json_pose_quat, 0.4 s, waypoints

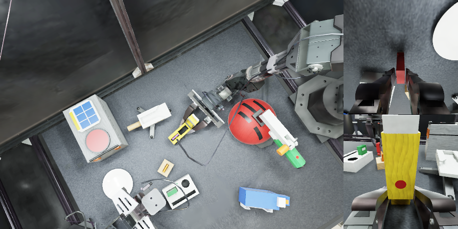R 177 -23 21, -19 97 -15, 98 19 1, 29. L 50 191 44, 5 -33 -94, 99 16 0, 13. Camera 131 52 753, 15 -8 -99, -51 -86 0
{"right": {"position": [0.177, -0.023, 0.021], "rotation": [0.501, -0.482, -0.586, -0.417], "gripper": 0.029}, "left": {"position": [0.050, 0.191, 0.044], "rotation": [0.129, 0.637, 0.752, -0.111], "gripper": 0.013}}

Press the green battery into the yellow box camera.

{"right": {"rotation": [0.500, -0.482, -0.586, -0.417], "gripper": 0.000}, "left": {"position": [0.045, 0.174, 0.083], "rotation": [0.137, 0.652, 0.736, -0.120], "gripper": 0.026}}
